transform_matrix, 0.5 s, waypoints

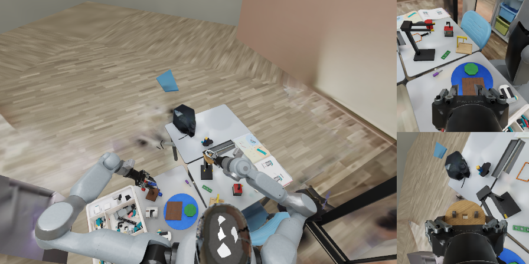R 525 24 357, 57 48 -66, -26 -66 -71, 92. L 372 333 264, -5 -64 -77, -100 1 6, 39. Camera -56 63 1292, 64 2 -77, 5 -100 1
right matrix: 0.776 -0.260 0.575 0.525 -0.577 -0.659 0.481 0.024 0.254 -0.705 -0.662 0.357; gripper: 0.092
left matrix: 0.032 -0.998 -0.053 0.372 -0.772 0.009 -0.636 0.333 0.635 0.062 -0.770 0.264; gripper: 0.039

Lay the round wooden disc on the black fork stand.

right matrix: 0.774 -0.261 0.577 0.527 -0.580 -0.659 0.479 0.022 0.255 -0.706 -0.661 0.357; gripper: 0.051
left matrix: -0.015 -0.998 -0.065 0.385 -0.824 0.049 -0.564 0.358 0.566 0.045 -0.823 0.265; gripper: 0.038
